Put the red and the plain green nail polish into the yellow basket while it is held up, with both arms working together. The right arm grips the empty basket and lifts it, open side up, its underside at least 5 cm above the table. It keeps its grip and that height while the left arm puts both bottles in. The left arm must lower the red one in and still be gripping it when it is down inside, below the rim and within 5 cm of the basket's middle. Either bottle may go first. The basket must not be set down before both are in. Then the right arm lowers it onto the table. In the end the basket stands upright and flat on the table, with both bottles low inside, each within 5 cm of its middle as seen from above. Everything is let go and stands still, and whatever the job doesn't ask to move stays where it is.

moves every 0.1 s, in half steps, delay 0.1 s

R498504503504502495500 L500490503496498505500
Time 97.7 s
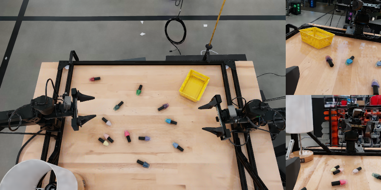C566 R555704311401490492491501600080 L447712327598511517518490402080

R494508508509506491500 L501482506492496511500
R493510512511508488500 L504476508491496516500
R494510515512508487500 L509476509490496517500
R493512512512508487500 L509476509491496516500
R495512511512506487500 L511478508489496515500
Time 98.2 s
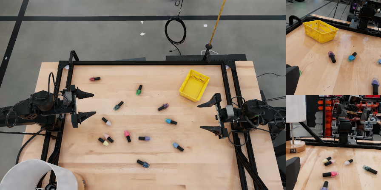C566 R554705313400499496496494600080 L447706328596521519522486403080

R493512512512506487500 L516480509488494516500
R495510514512506487500 L516480509488494516500
R495510511512506487500 L517482510489494515500
R495512514512506487500 L519486511491494516500
R495510514512506487500 L520486510491494516500
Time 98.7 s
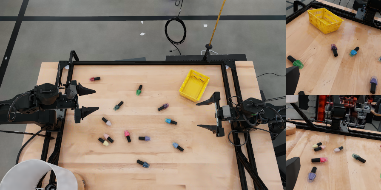C566 R552708316401510501500484599080 L451701331591535520528480406080

R495510514512506487500 L522488511491494513495
R496512512512504487500 L523490512491494513495
R497512515512506487500 L523490512491494513500
R498512513513506485500 L525492510491494513500
R496510512512504484500 L525496510491494513500
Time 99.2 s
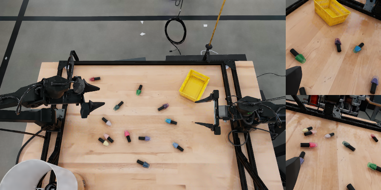C566 R552710319403521507502473596080 L456699333585548521536477409075

R498510513511504485500 L523496512491494513500
R498512513512504487500 L525496513491494513500
R498512513512504487500 L528498513491494513500
R498510513511504485500 L526500512492494511500
R498510513511504485500 L523502512492494511500
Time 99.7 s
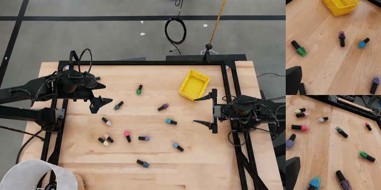C566 R551713323406532513501463593080 L463698336577560521543475413075

R499512514512502484500 L525504513492494511500
R499510514512502484500 L525504513492494511500
R499510514512502484500 L525504513492494511500
R499512512511502485500 L525506513493494512500
R499512514511504485500 L522508514493494510500
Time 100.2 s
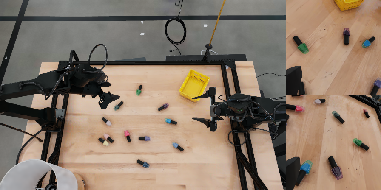C566 R551715326411542519497455589080 L469699339570568521550473418075

R502512514512502484495 L524510515493492510495
R502512514512500484495 L524510515492492511495
R502512514511500485500 L522510514492494511500
R499510514509502484500 L522512514493494510500
R499510514510502483500 L524514515493494510500
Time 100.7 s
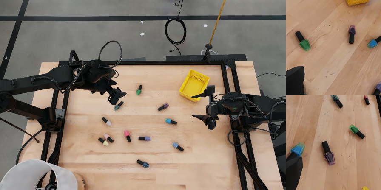C566 R551717329418552524492447585076 L475701342563575520557473422071

R502512514510500483500 L522514514495494511500
R503512512509500484500 L521516513495494511500
R502512514510500483500 L519516514493492510500
R503510512509500484500 L521516515493492510500
R505512514509500484500 L519516514493494510500
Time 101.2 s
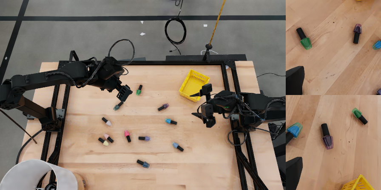C566 R551721332427562529483443580076 L480705345555581519563474427071

R504512515510500483500 L519518514493494510500
R503512512510498483500 L518520513493494510500
R505512514507498483500 L518520513494492508500
R505512514507498483500 L518520513494492508500
R505510514507498483500 L517520515496494509500
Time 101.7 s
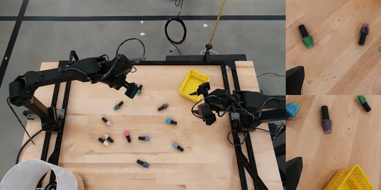C566 R552723336436569533474440576076 L485709348547586517569475432071

R505510514509498481500 L515522516495494511500
R505510514509498481500 L515522513493492510500
R506510512507498483500 L515520513494492508500
R506510512507498483500 L514524515494494508495
R508510513506498482500 L514524515496494509495
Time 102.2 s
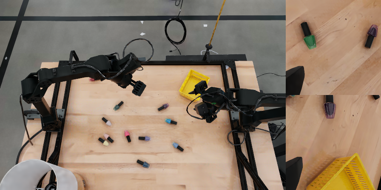C566 R554726339446576536463440571076 L489714352540590516575478437070

R508510513506498482500 L512524511493494510500
R508510513506496482500 L511524513494492508500
R506510512509496481500 L512526511493492510500
R506510512507496483500 L511526513496492509500
R509508511506496482500 L511526513496494509500
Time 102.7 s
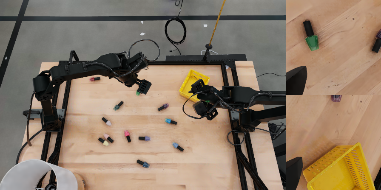C566 R555728342457581539452443567076 L492720355532594513580481443066

R509508511504496481500 L509528514494494508500
R507508510504496481500 L508526513494494508500
R509508511506496482500 L506528512493492510500
R509508511505496484500 L506526512496492509500
R511508513503496482500 L507526510496492509500
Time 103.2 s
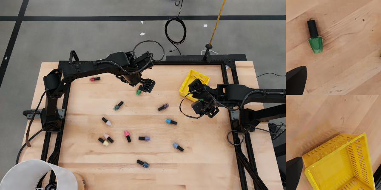C566 R557729345468586541442448563076 L494726358524596511584485448066

R511508513504494481500 L507528510494494508500
R512508511504494481500 L505528511494492508500
R510508510503496482500 L505528511494492508500
R510506510503496482495 L503528510496492509500
R512506511503494482495 L502530511496494509500
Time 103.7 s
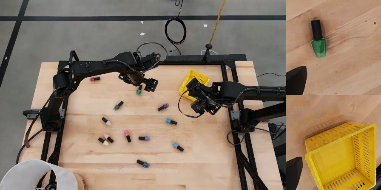C566 R560731347480588542432457559075 L495733360516598508588489454066

R512508511501494481500 L502528511496494509500
R510506510501496481500 L500528510494494508495
R510506510502496484500 L500526507494492508495
R509504509502496487500 L500524507495494506500
R508504506501496488500 L500520507497494508500
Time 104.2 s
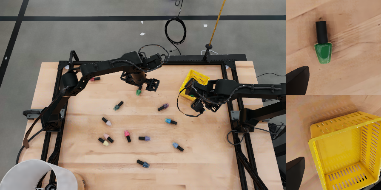C566 R562732350491590543424466555071 L495739362509599505591494460062

R508504506501496488500 L498518506498496506500
R508504506500496490500 L496518505496496505500
R508502506500496490500 L498516506496496505500
R506502505500498490500 L498516506496496505500
R505502504500498493500 L496514505496496505500
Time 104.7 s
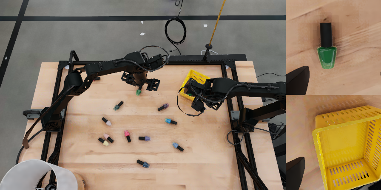C566 R564733351497591542419473552071 L495743364504600503593497463062

R505502504500498493500 L498512503498496503500
R505502504500498493500 L498510503
R505502504500498493500 L499510502499498504500
R506502502499498494500 L496512502498496506500
R508502503499498494500 L496512502496496505500
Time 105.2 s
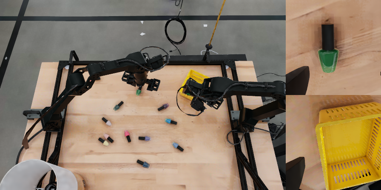C566 R565733352502591543417478551071 L495745364502600502594499465062

R508502503500498493500 L495512504498496503500
R505500504500496493500 L496512505498496503500
R505502504499496494500 L495510504
R505502504499498494500 L496512502499498504500
R506502502500498493500 L496512502498496506500
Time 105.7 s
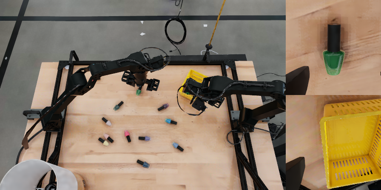C566 R566733353505591542415482549071 L494747365499600500595501468062

R504502501500498493500 L498510503496496505500
R504502501 L498506503
L497504500
hold
hold
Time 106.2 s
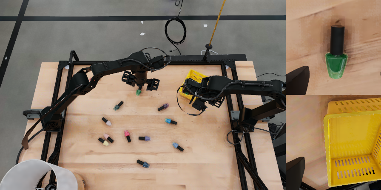C566 R567733353508590542414485548071 L493749366496600499595503470062

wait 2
R504506498500500500488 L498506499500502500494
R506514495500500500488 L496510499500502500494
R508520493500500500478 L494514498500504500489
R508524493500500500484 L494514498500504500492
R509526494500502503474 L495516496500504500489
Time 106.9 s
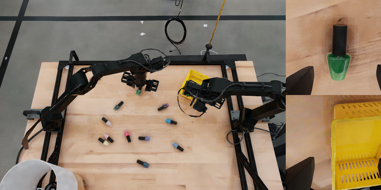C566 R568737352508590542413486548050 L492751365496600499595503469051

R510526497500502503482 L494514498501504498493
R508526503500500500489 L494516498500504500494
R506526505 L497516500
R504526508 L498516499
R503528510 L498518499
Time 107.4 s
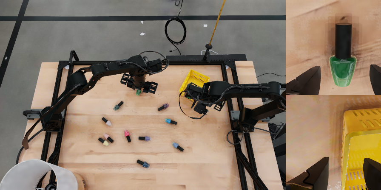C566 R570743352508590542414485548028 L491755365496600499594503466041

R502526511 L499518502
R501526513 L499514502
R500520510 L498512499
R500514507 L500510500
R500508503500502500471 L500504500500500500460
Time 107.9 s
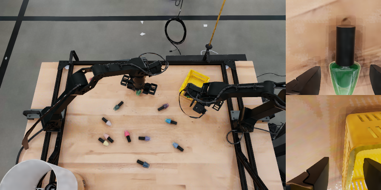C566 R571749355508590542414485548028 L491758364496600499594503466041

R500504500500500500471 L500502500500500500460
R500500500500500500484 L500500500500500500473
L500500500500500500475
L500500500500500500475
L500500500500502500475
R500496500 L500492500
R502492501 L500484500
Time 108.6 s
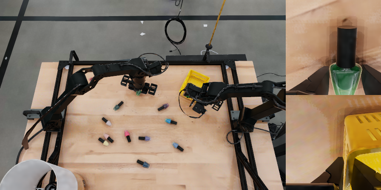C566 R571749355508590542414485549004 L491759365496600499594503466026

R500490500 L500474500501496498490
R500490500 L500472500501492496490
R498488499 L502470501501490496490
R497484500 L499470502501488496490
R500484500 L497470500499488494490
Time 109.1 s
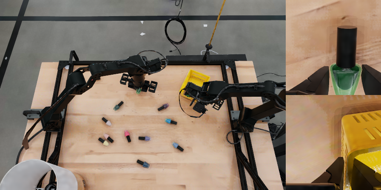C566 R571747355508590542414485549004 L491753364499600499595501470026

R499484502 L497470500498488496490
R497486500500498500497 L499470502500488497490
R496486499 L497470500501488496490
R496486502500498500497 L497470500499490494490
R496486502500496500497 L496472502499490494490
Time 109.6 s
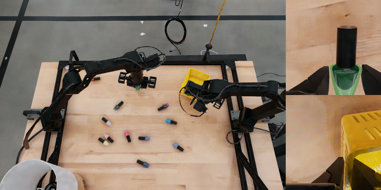C566 R570743355508590542413485548004 L491745365502600499598497480026

R493486500 L496470502499488494490
R490486500 L497470500501488496490
R490488503500498500497 L497470500501488496490
R490490503 L497470500499488494490
R484486501499496502497 L496470502499488494490
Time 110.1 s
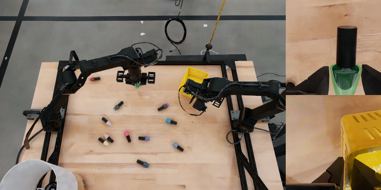C566 R568740355507590542412485546004 L490738365507600500599493490026

R479484502 L496470502499490494490
R476482502500494500497 L496470502501490496490
R478482503 L496470502500488497490
R478482503500496500497 L496468502501488496490
R478482503500494500497 L497470500499488494490
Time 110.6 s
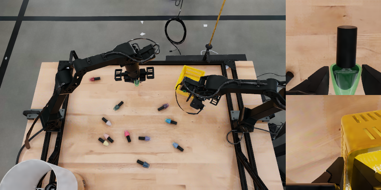C566 R563736356505591542411485543004 L490731365511599500599489500026

R478480503 L499470502499488494490
R479482502500494500497 L499472502498488496490
R477482501 L496470502499488494490
R478482503500496500497 L496470502501490496490
R486488502 L496482502501494498490
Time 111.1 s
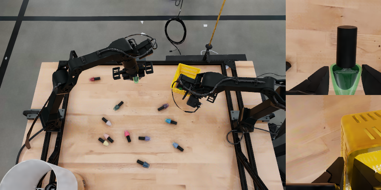C566 R558732356503591542409485539004 L489724366515599501598485510026

R494496501 L500492500
L498500499
hold
hold
hold
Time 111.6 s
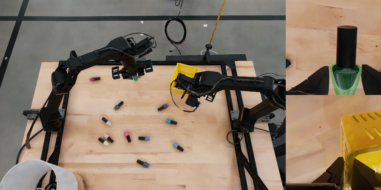C566 R556731357503591542408486538003 L489722366516599501598484512026

hold
R492498501500498500497
R466494502500492500497
R433488503499482502497
R402486502499474502497
R381488500500470500497
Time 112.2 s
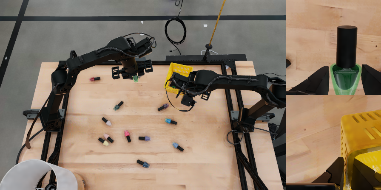C566 R547730357499591541406485530003 L489722366516599502598484512026

R365490495500466500497
R361498490500464500497
R365506485500464500497
R378512480501466498497
R395514480502472501497
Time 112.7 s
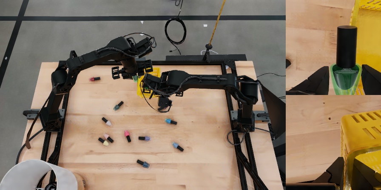C566 R514731355487591538401485502003 L489722366516599502598484512026

R421516482502478501497
R454512489500486500497
R481506496
R496500499
hold
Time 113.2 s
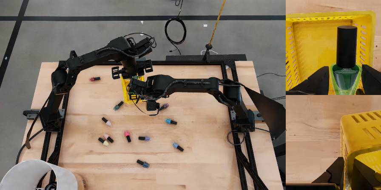C566 R500734352482591536402485488003 L489722366516599501598484512026

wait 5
L502508497498500499490
L505514496498498496490
L507522490499498494490
L507524490499498494490
L508526489499498494490
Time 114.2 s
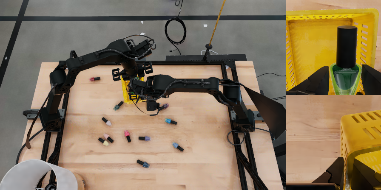C566 R500734352482591536402485488003 L490725365518598502598482513026

L507526490499498494490
L507526490500498493490
L507528490499500494490
L506528492
L505526494500500497490
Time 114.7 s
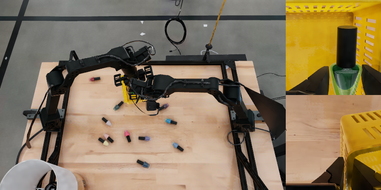C566 R500734352482591536402485488003 L491732363523597502596477514026

L502528494
L502530497
L501530498
L500530500
L500524500
